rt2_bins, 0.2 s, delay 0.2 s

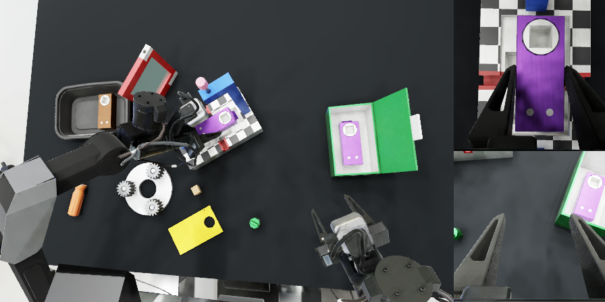R 261 -258 176, 74 35 -58, 43 -90 0, 55. L 433 -9 75, 33 -58 -74, -87 -50 0, 40. Camera 299 -196 730, 11 22 -97, 2 -97 -22

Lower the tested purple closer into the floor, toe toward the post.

0 128 128 128 128 128 128 102 128 128 128 128 128 128 255
